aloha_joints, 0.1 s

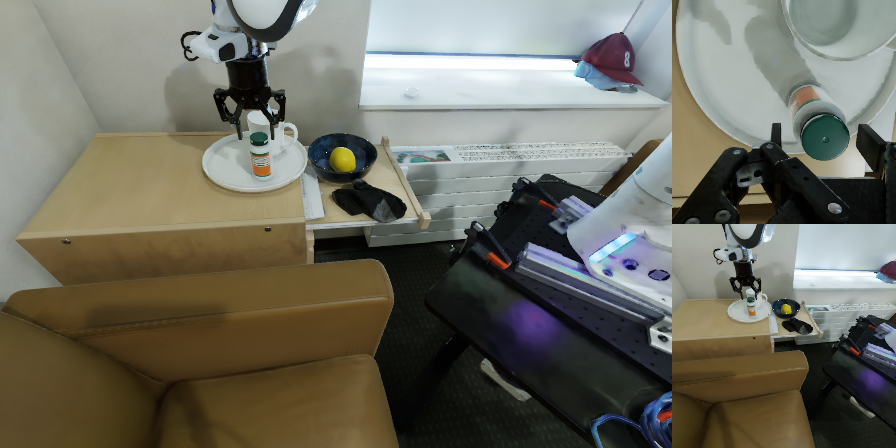R joints 17 49 13 -80 -13 127 -111, 651 329 152, 0 0 -100, -61 -79 0, 62. Camera 109 626 509, 47 -50 -73, -68 -73 6
[0.293, 0.848, 0.229, -1.396, -0.231, 2.212, -1.933, 0.73]

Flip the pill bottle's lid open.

[0.291, 0.837, 0.230, -1.402, -0.228, 2.207, -1.934, 0.73]
